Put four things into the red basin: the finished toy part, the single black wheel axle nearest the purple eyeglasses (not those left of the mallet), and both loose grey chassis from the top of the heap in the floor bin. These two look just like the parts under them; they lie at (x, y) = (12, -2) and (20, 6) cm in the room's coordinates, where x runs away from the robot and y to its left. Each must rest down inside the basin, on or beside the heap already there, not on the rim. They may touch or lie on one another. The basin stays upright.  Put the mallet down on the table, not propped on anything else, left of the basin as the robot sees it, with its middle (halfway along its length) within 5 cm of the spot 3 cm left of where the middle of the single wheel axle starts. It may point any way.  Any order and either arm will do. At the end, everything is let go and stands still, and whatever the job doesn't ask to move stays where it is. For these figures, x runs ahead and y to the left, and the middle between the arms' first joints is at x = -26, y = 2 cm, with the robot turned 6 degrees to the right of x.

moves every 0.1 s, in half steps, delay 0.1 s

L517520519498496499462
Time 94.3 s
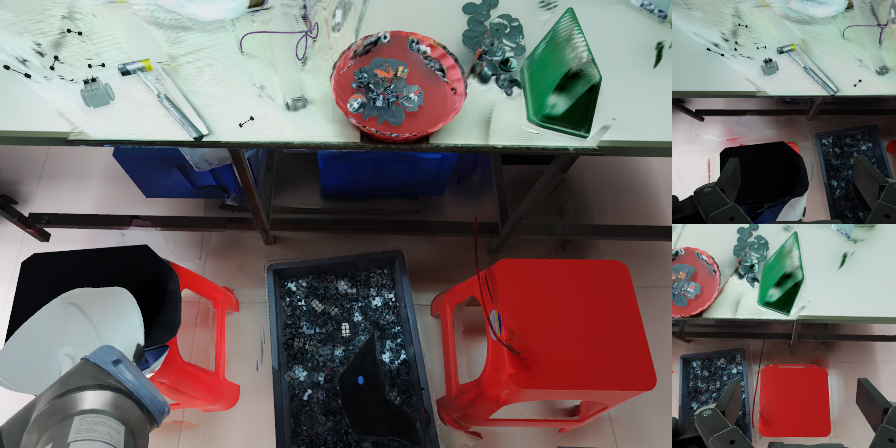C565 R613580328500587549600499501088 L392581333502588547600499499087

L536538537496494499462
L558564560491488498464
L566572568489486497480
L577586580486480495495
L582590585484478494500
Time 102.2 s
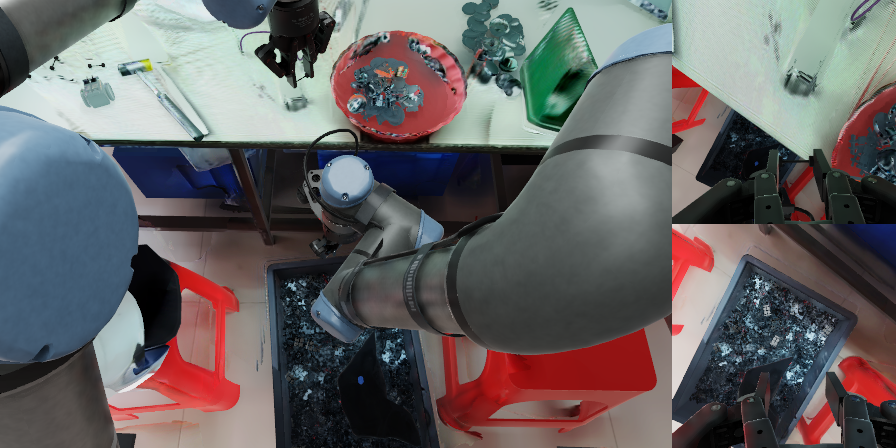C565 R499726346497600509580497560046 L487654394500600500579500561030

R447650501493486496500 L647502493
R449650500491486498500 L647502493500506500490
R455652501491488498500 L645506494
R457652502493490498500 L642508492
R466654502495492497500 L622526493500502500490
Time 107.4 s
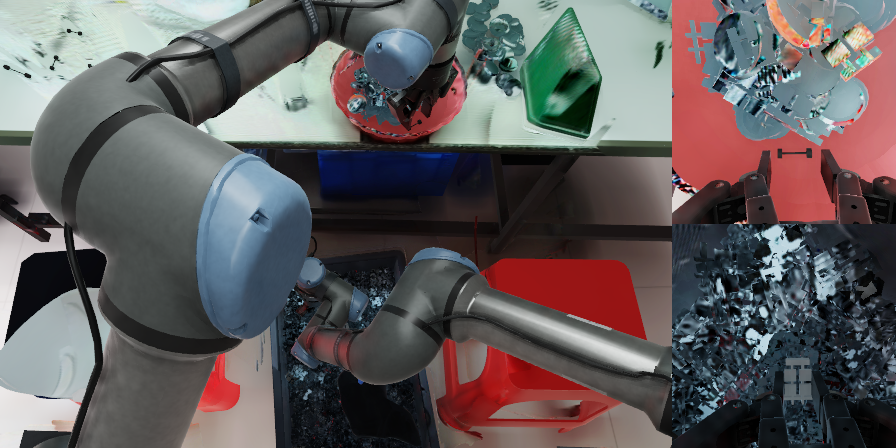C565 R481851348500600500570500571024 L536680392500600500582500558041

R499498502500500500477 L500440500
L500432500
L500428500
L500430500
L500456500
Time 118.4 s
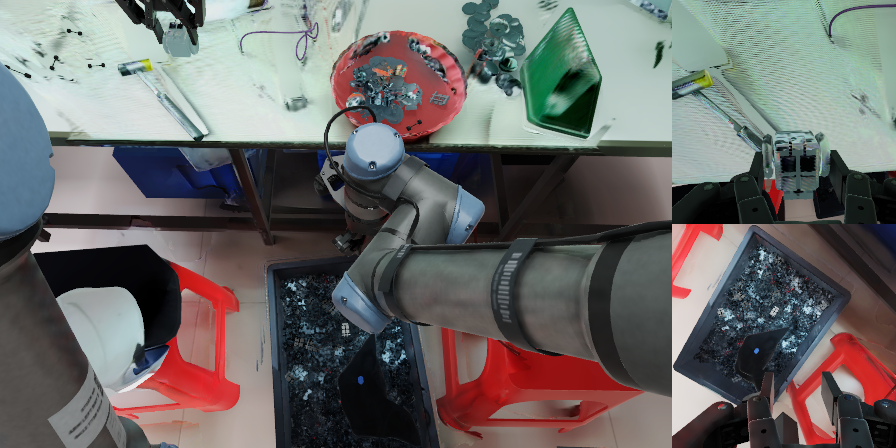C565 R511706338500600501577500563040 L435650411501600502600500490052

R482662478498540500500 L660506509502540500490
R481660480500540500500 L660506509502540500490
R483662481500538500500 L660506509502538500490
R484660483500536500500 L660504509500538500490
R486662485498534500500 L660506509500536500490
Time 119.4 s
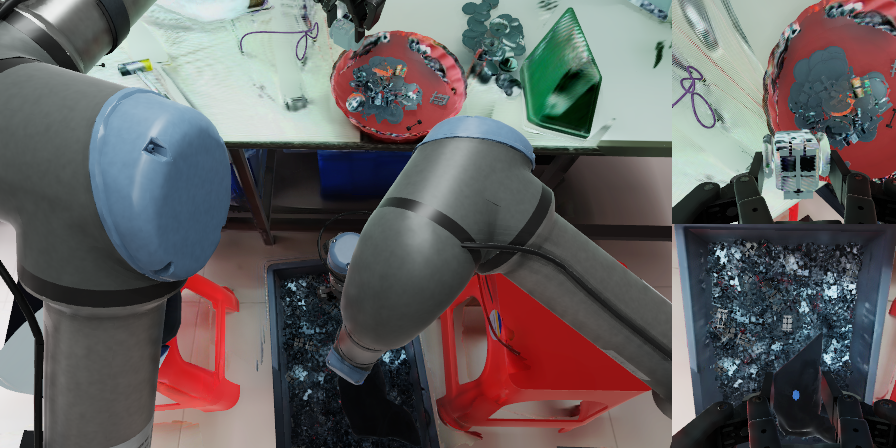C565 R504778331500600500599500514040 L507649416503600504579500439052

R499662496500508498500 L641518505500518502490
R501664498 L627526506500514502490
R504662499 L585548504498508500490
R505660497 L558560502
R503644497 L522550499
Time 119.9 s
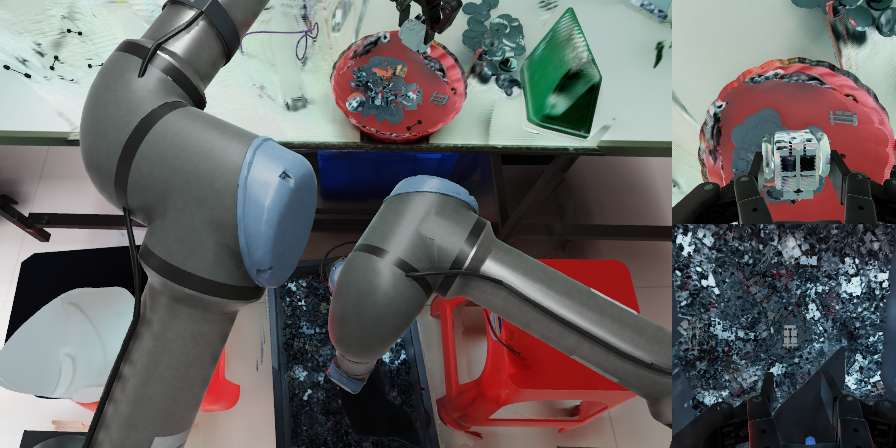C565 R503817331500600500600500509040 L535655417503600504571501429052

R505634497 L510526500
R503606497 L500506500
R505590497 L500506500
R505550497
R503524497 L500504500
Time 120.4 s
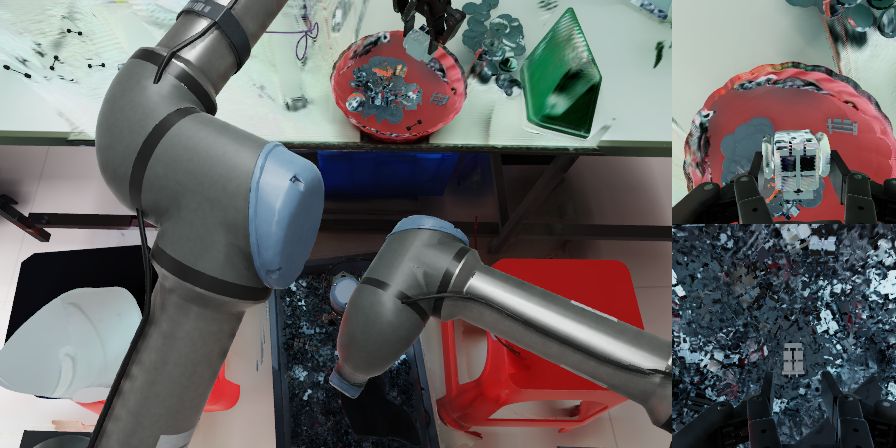C565 R503839331500600500600500509040 L536658417503600504571501429052

R503504497
hold
hold
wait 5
R498516500500500500507 L500514500
R498530500500500500507 L500530500
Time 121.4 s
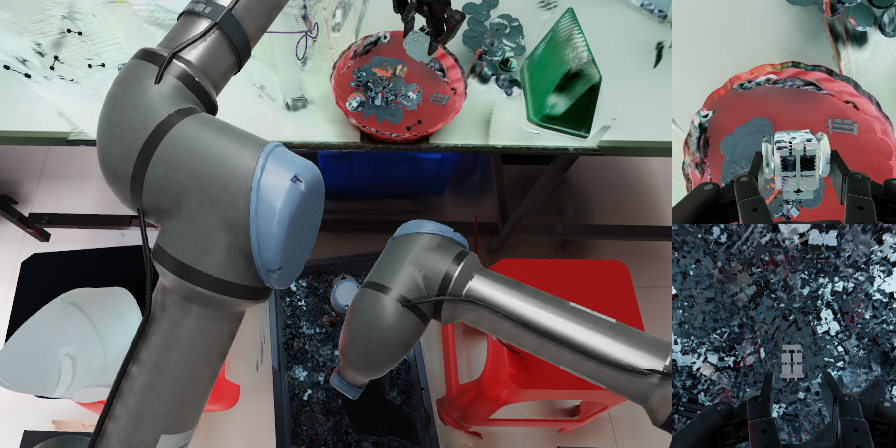C565 R504841330500600500600500509040 L536658417503600504571501429052

R498542500500500500506 L500538498
R498540499 L500534498
R498536499 L500526500
R498530499 L500518502
R500524500 L500516500
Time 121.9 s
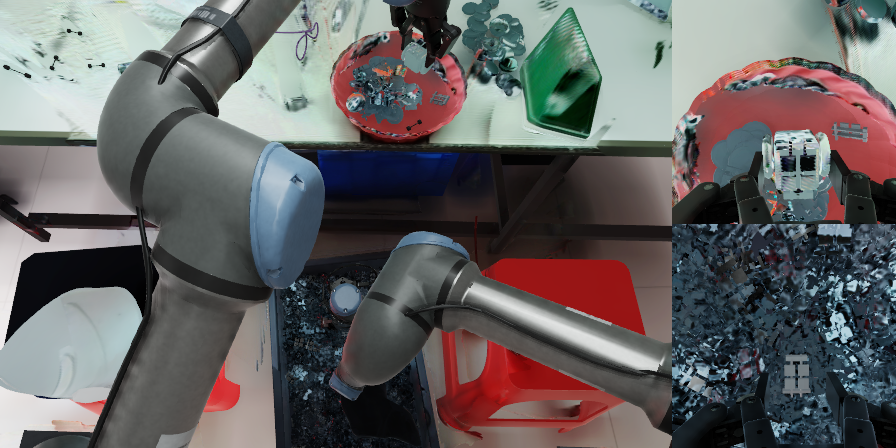C565 R503849330500600500600500509047 L536666417503600504571501429052

R498518500 L500520498
R500510500 L500510500
hold
hold
hold
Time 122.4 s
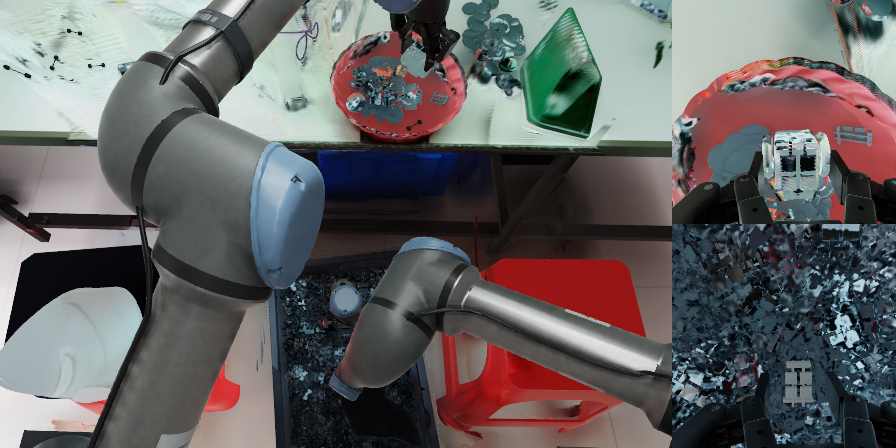C565 R503852330500600500600500509047 L536668417503600504571501429052

hold
R500498500500498500460 L500498500500500500516
R500498500500498500460 L500498500500500500516
R500498500500500500460 L500496500500500500516
R497496503500500502473 L500496500500500500511
R497496503500500502477 L500476500
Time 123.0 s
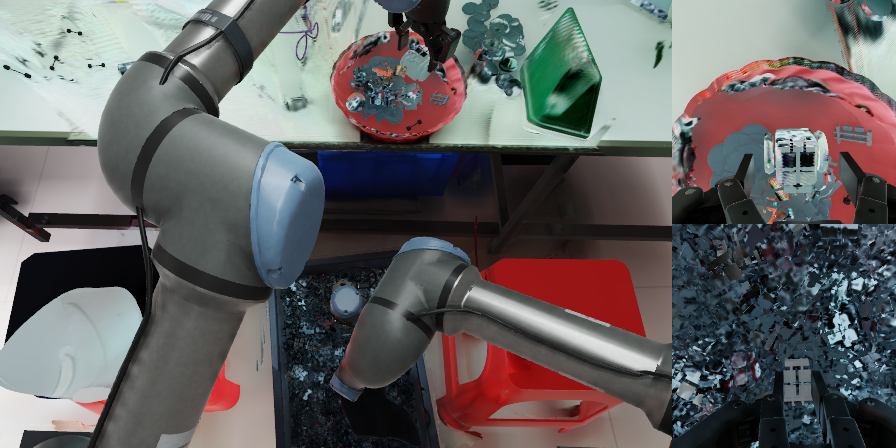C565 R503852330500600500600500509024 L536668417503600504571501429068

R498498500500500500477 L500458500
R500500502500500500477 L500436500
L500428500
L500448500
L500474500
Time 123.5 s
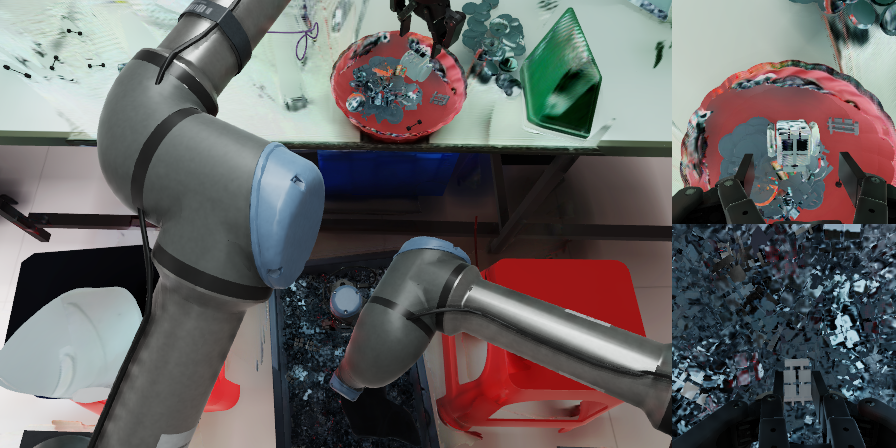C565 R503851330500600500600500510024 L536658417503600503570501429068

hold
L500496500
L500496500
L500496500
L500496502
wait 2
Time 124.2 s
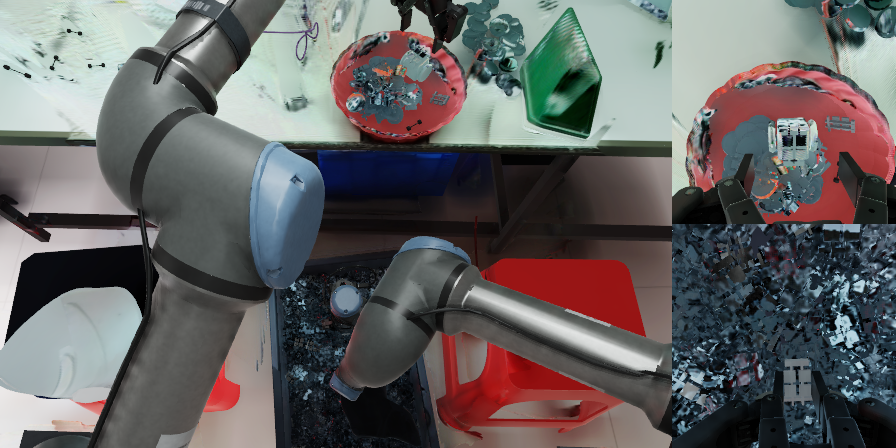C565 R503851330500600500600500510024 L536656417503600504570501429068

L500506498
L500506498
hold
hold
hold
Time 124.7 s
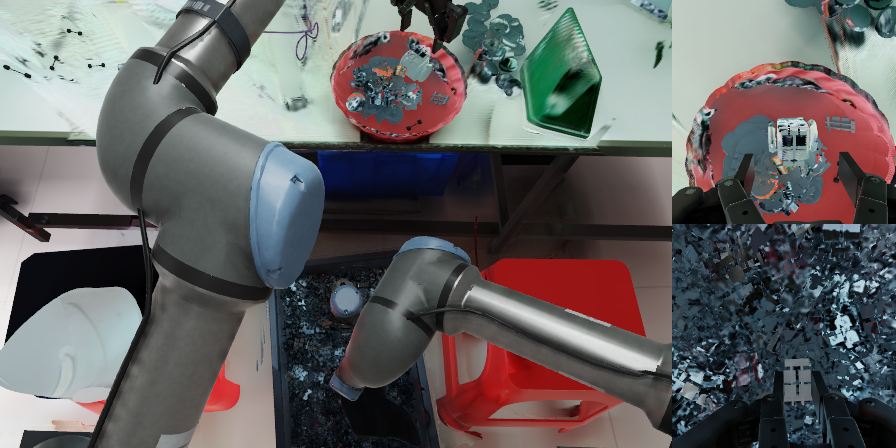C565 R503851330500600500600500510024 L536656417503600504570501429068

R500466500 L486472501500500500474
R500432500 L473446500500500500474
R496388501 L428448499500490500475
R493372504 L396470496502482500491
R495352503 L361494494500468500500
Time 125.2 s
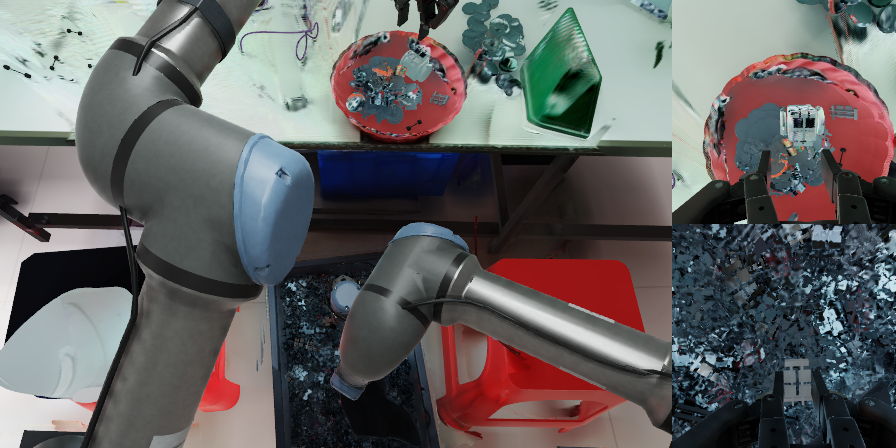C565 R503836330500600500600500510024 L526650417502600503574500433042

R495342503 L353496496500462500500
R495336503500498500490 L345502496498452499500
R495336503500496500490 L344502494500450498500
R497338505 L346502494500444498500
R497336505500496502490 L346502494498440500500
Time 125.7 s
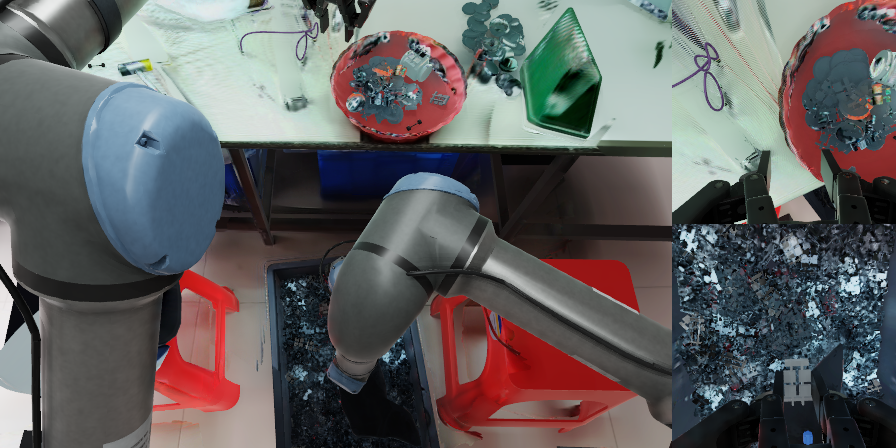C565 R503805330500600500599500511024 L496651416502600503591500458042

R500338508500496502490 L347502496498436500500
R502336510500494500490 L344502494498436500500
R505338513 L344502494498436500500
R506338515500496500490 L344504494498436500500
R508338517500496502490 L346504494498436499500
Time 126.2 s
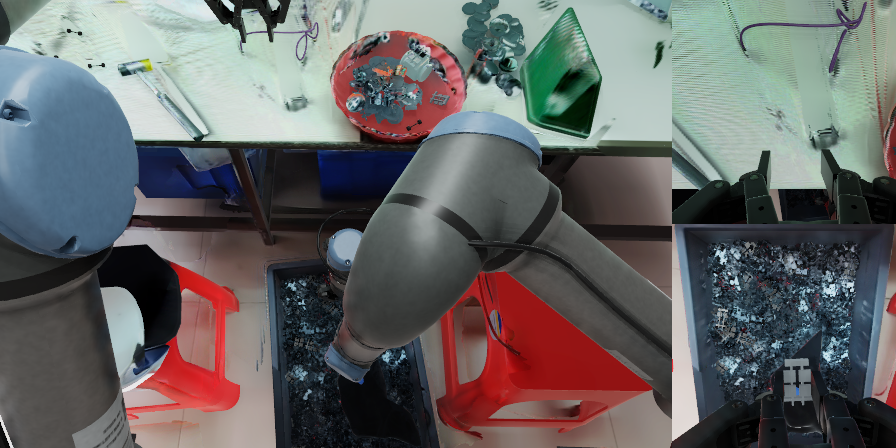C565 R504769332500600499599500514024 L461652415500600502600500506042

R508338517500494502490 L346504494500438498500
R510338516 L346502494498442499500
R511338518500496500490 L346504494498446500500
R512338518500496500490 L351514495498452500500
R513338520500494500490 L355526494498456500500
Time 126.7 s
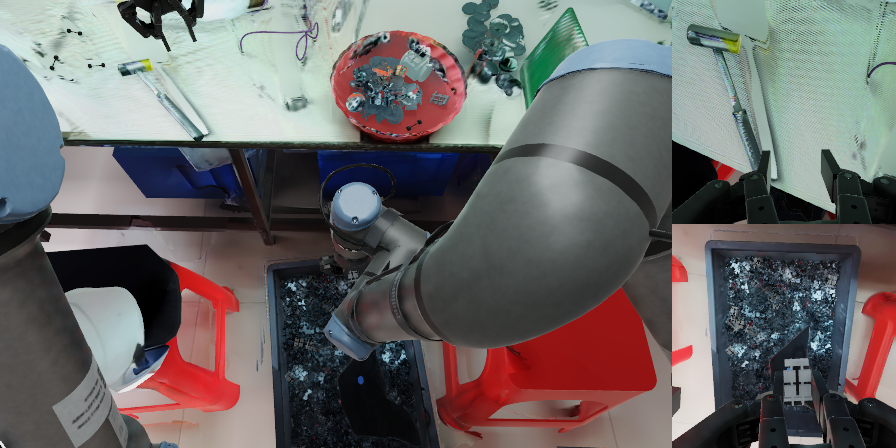C565 R507733335500600499598500518024 L427653413500600500587500550042

R513340520 L390556496500466500500
R513340520502494500490 L423578496500472500500
R513340521 L466592496500486500500
R514338525502494501490 L481582498498494500500
R519340535 L497550497
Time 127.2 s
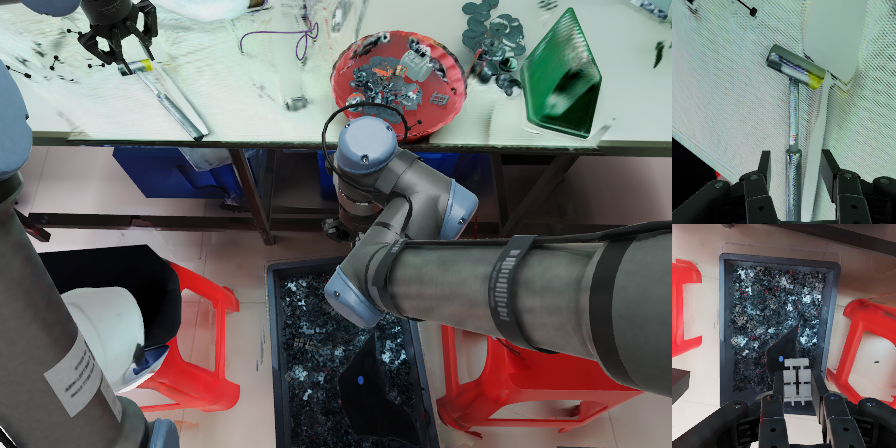C565 R510698340500600500598500522024 L407667413500600500573500568042

R520342538500496502490 L498522499
R525348552500496500490
R527352559
R536370582
R540382597500498500490
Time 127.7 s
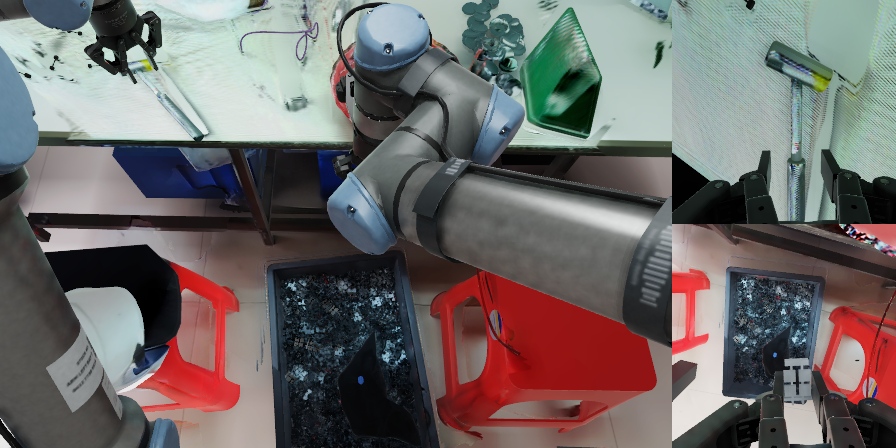C565 R515664350500600500597500525024 L407671413500600500574500568042

R548424624
R549458636
R554498645
R551510644
R547528627
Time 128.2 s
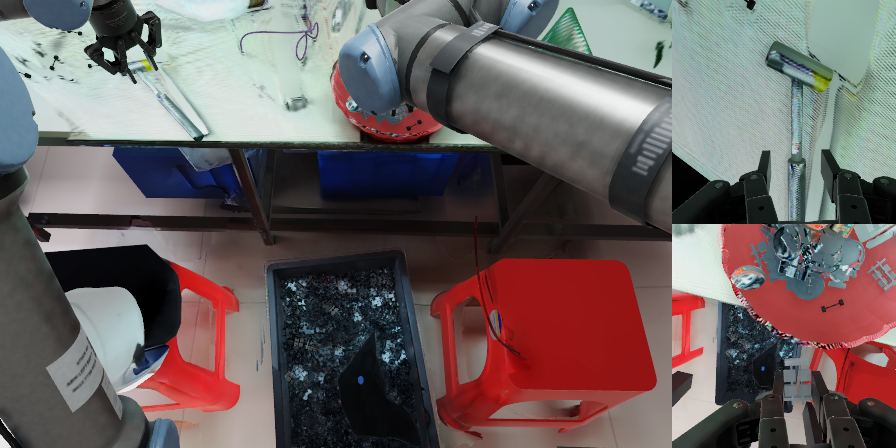C565 R526651379500600500597500525024 L407671413500600500574500568042

R541538611
R528554572
R518562547
R506542515
R503520505
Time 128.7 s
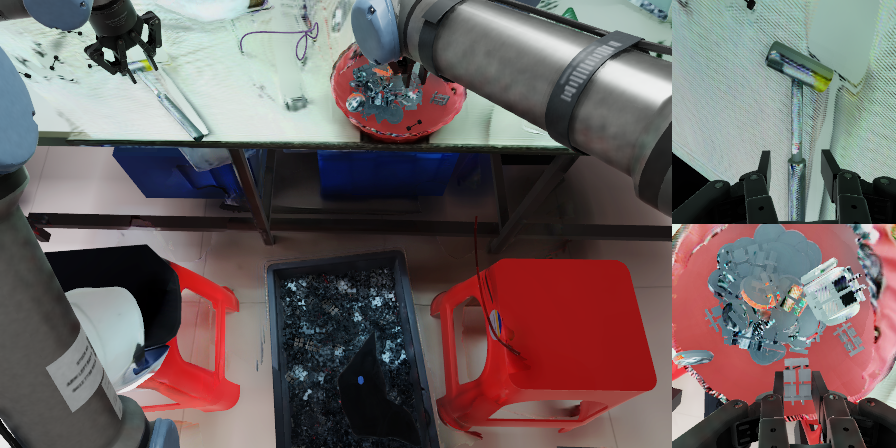C565 R533663399500600500597500525024 L407671413500600500574500568042

hold
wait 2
R500516500 L506518499
R500532500 L510534498
R500542500 L510548498
R500540498 L508546500
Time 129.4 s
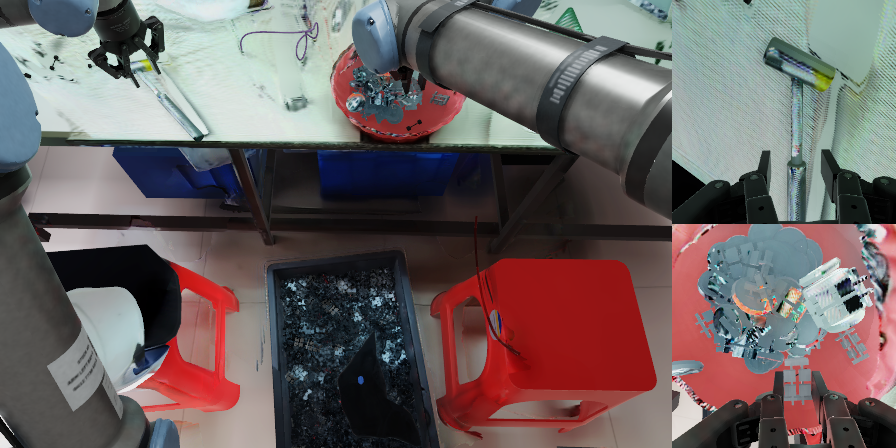C565 R533666399500600500597500525024 L408675412500600500574500568042

R500534500 L504542501
R500530500 L502536501
R500524500 L502528500
R500520498 L502522500
R500512500 L502512500
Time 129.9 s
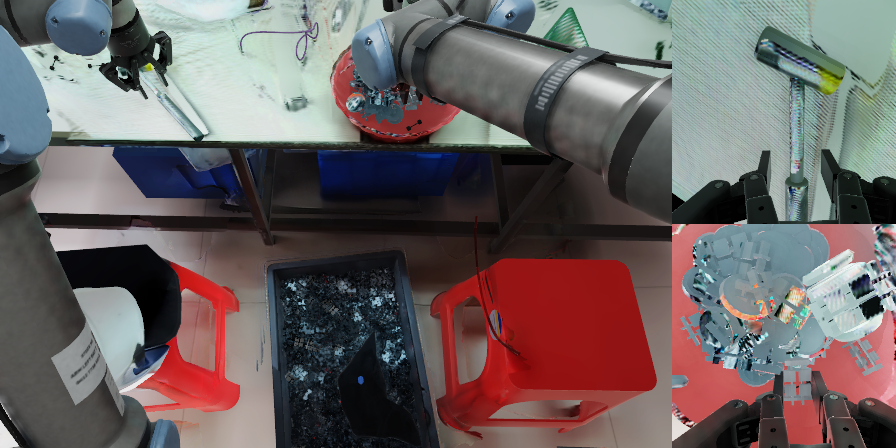C565 R533672399500600500597500525024 L408683412500600500574500568042

R500506500 L502506500
hold
hold
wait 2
R500500500500498500516 L500500500500500500460
R500498500500498500516 L500498500500500500460
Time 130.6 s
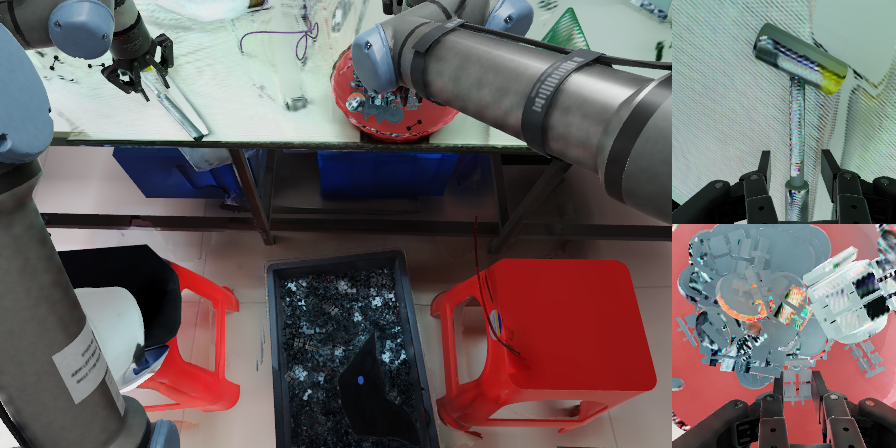C565 R533673399500600500597500525024 L408684412500600500574500568041

R500498500500498500516 L500498500500500500460
R500496500500500500508 L500498500500500500475
R500478500 L500498500500500500488
R500460500 L500498500500500500488
R500434500 L500498500500500500488
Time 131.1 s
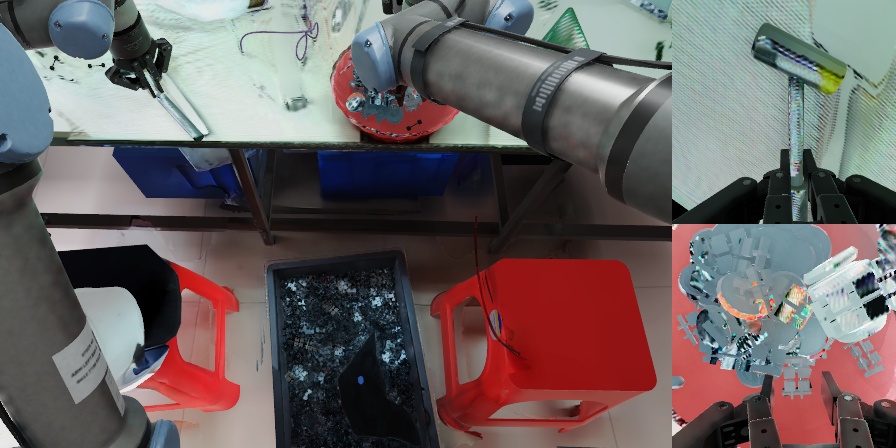C565 R533671398500600499597500526039 L408684412500600500574500568012

R501422498
R513408487
R524404474
R540416460
R548434451
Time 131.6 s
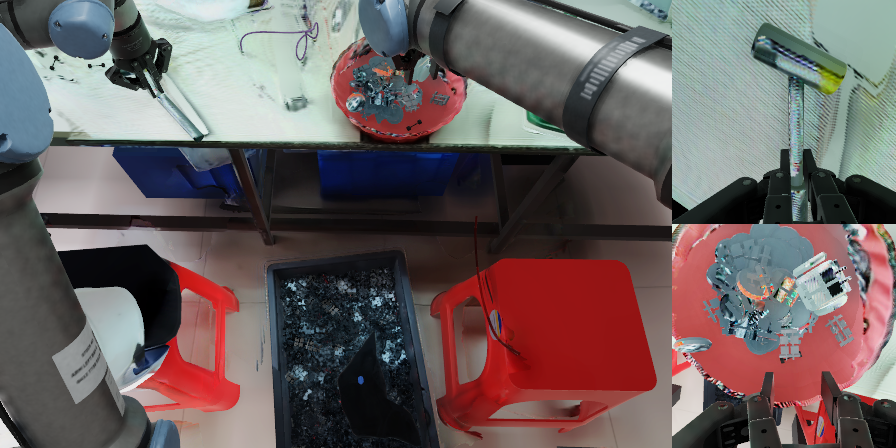C565 R536652395500600500597500526039 L408684412500600499574501568012

R548454453
R542460459
R525476475
R512488489
hold
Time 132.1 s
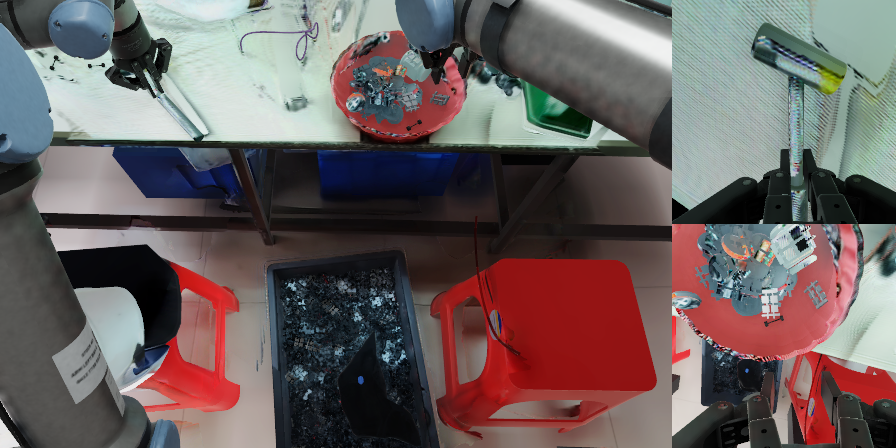C565 R544645387500600500597500526039 L408684412500600499574501568012

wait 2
L500472500
L500444500
L520416491500482500490
L540412480500466500490
L575438461500442500490
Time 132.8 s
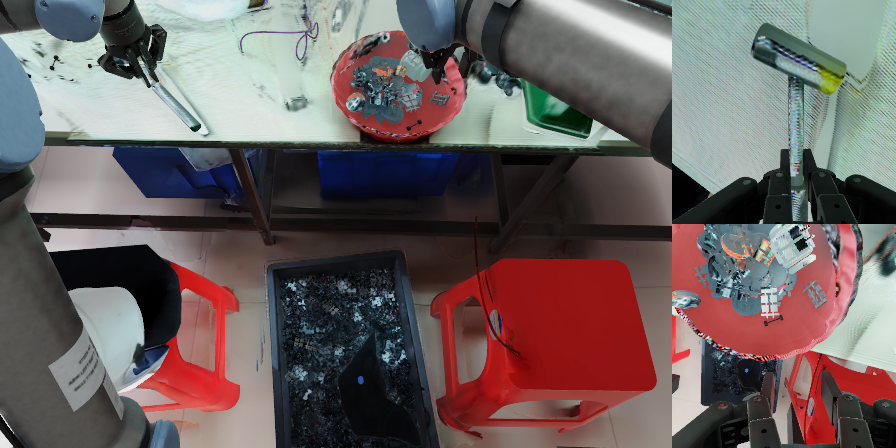C565 R544645387500600500597500526039 L411671411500600499567500574012

L593470449500432500490
L609500441500426500490
L610500443500428500490
L597516450500446500490
L582528456500460500490
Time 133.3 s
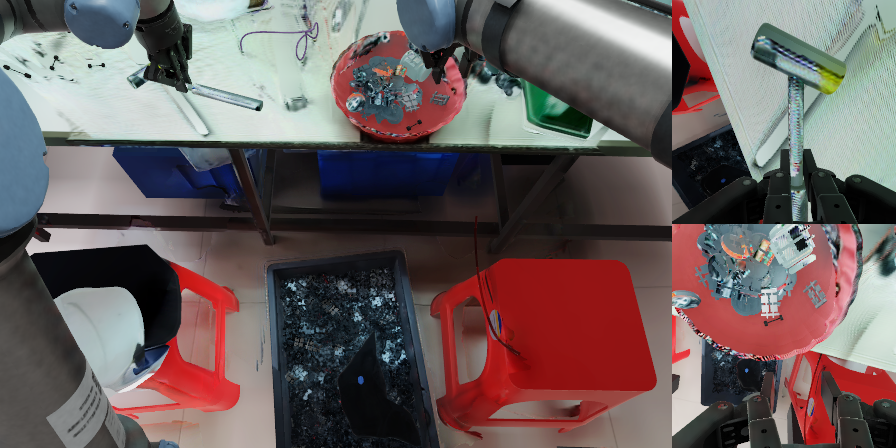C565 R544645387500600500597500526039 L431668401500600500525500597012

L551544471500482500490
L531548482500492500490
L511548493
L507548494
L501540496
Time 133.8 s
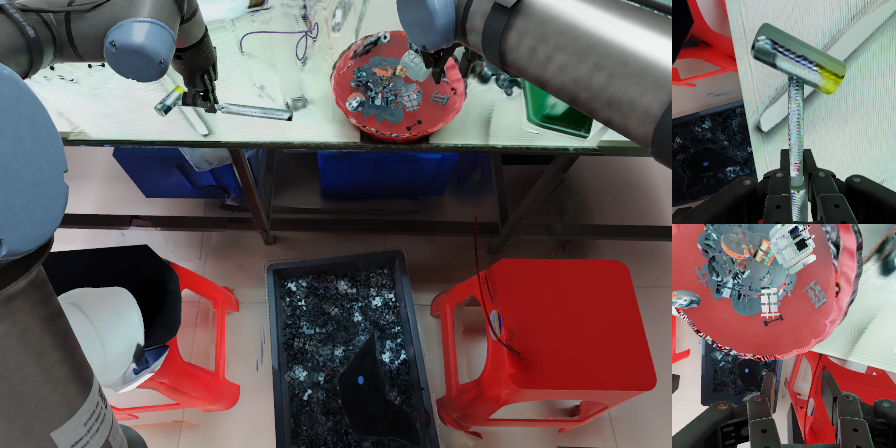C565 R544645387500600500597500526039 L441677396500600500513500599012

L501536496
L499528496
L500526498
L500518498
L500512498
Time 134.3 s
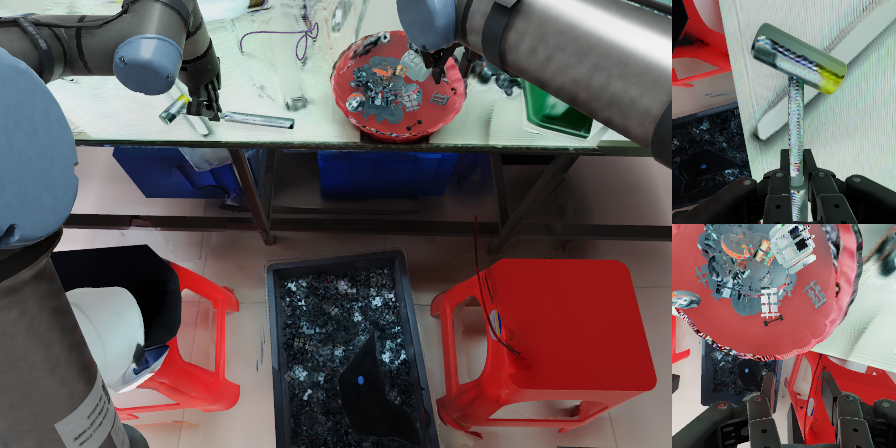C565 R544645387500600500597500526039 L441682396500600500513500599012

L500506498
L499506496
L500504498
hold
hold
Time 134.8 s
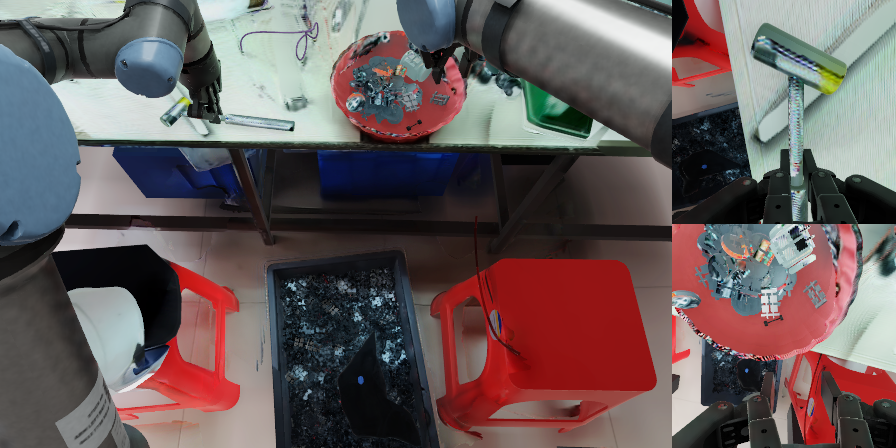C565 R544645387500600500597500526039 L441683395500600500513500599012

hold
L500498500500500500530
L500498500500500500530
L500496500500500500530
L500496500500500500520
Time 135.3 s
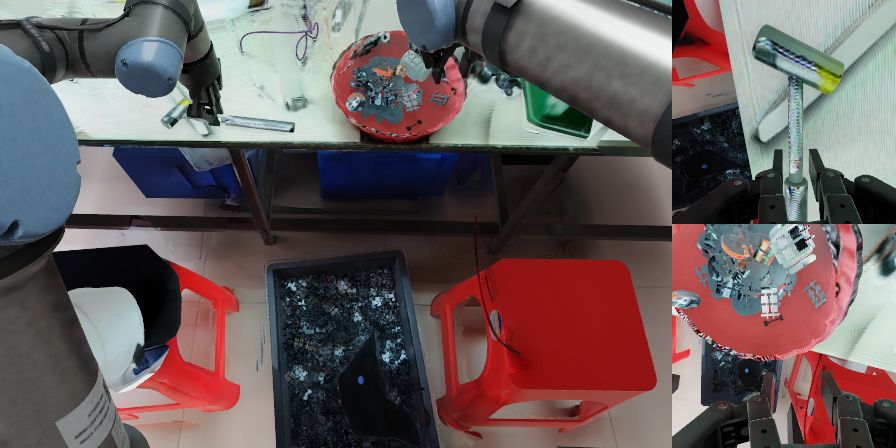C565 R544645387500600500597500526039 L441683395500600500513500599029

L500480500500500500507
L500464500
L500438500
L500428500
L494410491
